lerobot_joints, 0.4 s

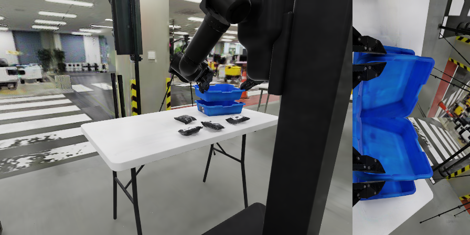R joints -26 -94 67 -105 -121 -6 0, 459 -471 181, 76 14 -64, -23 -86 -46, 18. L joints -43 8 -59 -81 88 25 42, 541 -173 183, 58 -51 -64, -24 -86 46, 18. Camera -535 808 403, 79 -55 -27, -57 -82 0
{"right_j1.pos": -26.4, "right_j2.pos": -93.6, "right_j3.pos": 66.6, "right_j4.pos": -105.0, "right_j5.pos": -120.9, "right_j6.pos": -5.8, "right_j7.pos": -0.5, "right_grip.pos": 17, "left_j1.pos": -43.4, "left_j2.pos": 8.0, "left_j3.pos": -58.5, "left_j4.pos": -81.0, "left_j5.pos": 87.5, "left_j6.pos": 25.2, "left_j7.pos": 42.2, "left_grip.pos": 18}

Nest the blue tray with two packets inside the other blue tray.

{"right_j1.pos": -26.0, "right_j2.pos": -93.0, "right_j3.pos": 67.0, "right_j4.pos": -102.6, "right_j5.pos": -121.5, "right_j6.pos": -5.9, "right_j7.pos": 0.3, "right_grip.pos": 0, "left_j1.pos": -45.0, "left_j2.pos": 4.5, "left_j3.pos": -59.5, "left_j4.pos": -75.8, "left_j5.pos": 86.8, "left_j6.pos": 25.0, "left_j7.pos": 40.3, "left_grip.pos": 0}
